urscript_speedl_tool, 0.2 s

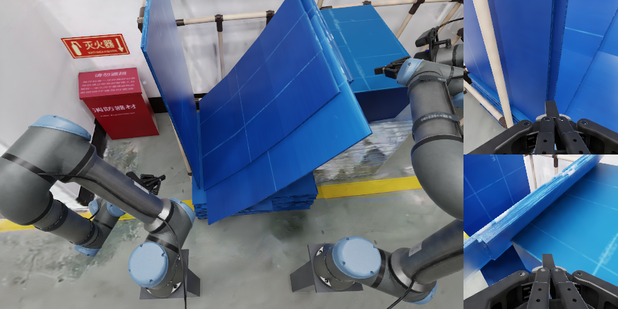R 503 648 729, -62 62 48, 67 11 73, 0. L -345 1084 532, 65 41 64, 72 -4 -70, 0. Camera 1677, -2 86 52, 100 2 0

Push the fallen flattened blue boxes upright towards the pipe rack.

speedl(in_tool([0.040, 0.089, 0.128, 0.35, 0.19, -0.31]), a=5) # right
rq_move(255) # right
speedl(in_tool([-0.257, 0.055, 0.131, -0.44, 0.07, 0.22]), a=5) # left
rq_move(255) # left
